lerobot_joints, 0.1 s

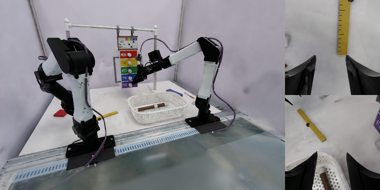R joints 34 89 58 5 -37 -1, 300 20 188, 26 90 -34, 90 -36 -24, 51. L joints 36 82 52 -66 34 111, 212 377 74, 25 -51 -82, -94 -32 -9, 51. Camera -499 243 456, 86 -30 -40, -33 -94 0
{"right_j1.pos": 34.3, "right_j2.pos": 88.8, "right_j3.pos": 58.1, "right_j4.pos": 5.4, "right_j5.pos": -36.7, "right_j6.pos": -0.8, "right_grip.pos": 57, "left_j1.pos": 36.0, "left_j2.pos": 82.4, "left_j3.pos": 52.3, "left_j4.pos": -66.3, "left_j5.pos": 34.0, "left_j6.pos": 111.1, "left_grip.pos": 58}

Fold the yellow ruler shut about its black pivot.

{"right_j1.pos": 33.5, "right_j2.pos": 94.2, "right_j3.pos": 68.5, "right_j4.pos": -10.0, "right_j5.pos": -47.0, "right_j6.pos": -15.3, "right_grip.pos": 58, "left_j1.pos": 36.7, "left_j2.pos": 84.2, "left_j3.pos": 50.6, "left_j4.pos": -69.4, "left_j5.pos": 32.8, "left_j6.pos": 113.2, "left_grip.pos": 58}
